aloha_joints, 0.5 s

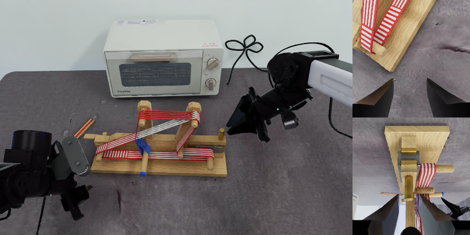R joints 9 122 105 -60 -43 108, 434 -120 123, 5 70 -71, -100 9 2, 23. L joints -4 79 41 -15 14 58, 335 234 61, 54 -29 -79, -80 -46 -38, 40. Camera -38 32 606, 73 -3 -69, -3 -100 0
[-0.077, 1.388, 0.713, -0.267, 0.241, 1.012, 0.46, 0.155, 2.131, 1.825, -1.050, -0.749, 1.891, 0.27]

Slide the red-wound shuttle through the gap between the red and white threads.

[0.156, 1.744, 1.015, -0.180, 0.408, 0.667, 0.46, 0.155, 2.131, 1.827, -1.051, -0.749, 1.891, 0.27]
